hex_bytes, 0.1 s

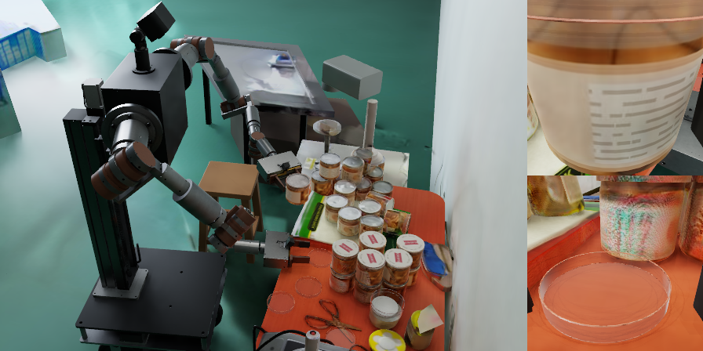R 147 1294 1417, 100 6 -7, -7 -1 -100, 71. L 103 1134 1602, 45 18 -88, -89 -1 -46, 71. Camera 1330, 0 56 83, 100 0 0

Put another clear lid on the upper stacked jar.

80281180F7F68037F8003800800800800800800330
